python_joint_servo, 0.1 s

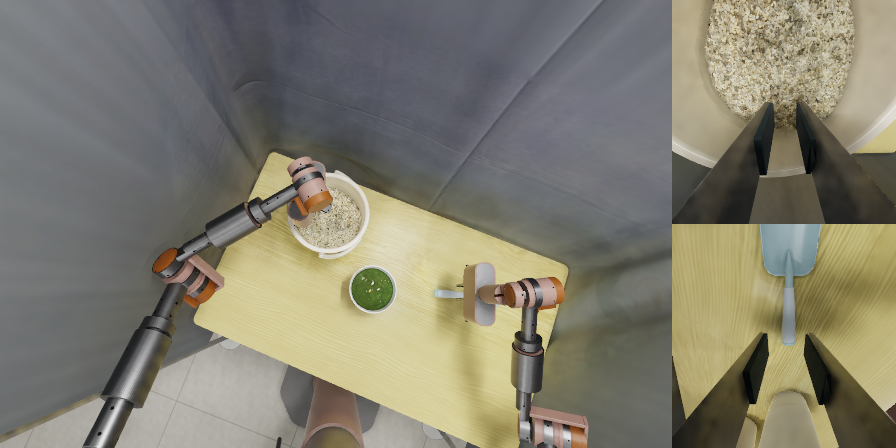R joints 149 -89 -117 -62 26 115 101, 528 -191 114, 0 1 -100, -96 -26 0, 31. L joints -148 -80 144 -68 -52 103 47, 597 276 183, -5 -2 -100, -100 0 5, 18. Camera 420 141 1117, 17 6 -98, 34 -94 0
right.servo_j([2.606, -1.553, -2.042, -1.080, 0.462, 2.011, 1.757])
right.gripper.move(0.031)
left.servo_j([-2.589, -1.395, 2.509, -1.181, -0.904, 1.794, 0.812])
left.gripper.move(0.018)

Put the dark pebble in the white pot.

right.gripper.move(0.030)
left.servo_j([-2.586, -1.384, 2.532, -1.103, -0.889, 1.739, 0.961])
